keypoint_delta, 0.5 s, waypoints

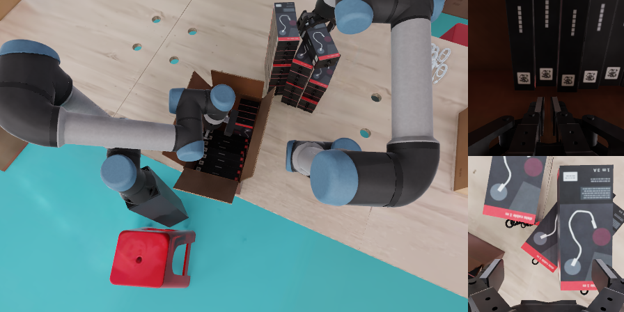R 256 687 678, -5 98 18, 97 1 22, 85. L -114 978 468, -27 96 7, -26 0 -97, 8. Camera 1122, -1 94 35, 100 1 0

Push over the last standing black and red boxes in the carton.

R500500500 L500490499501503457523504536
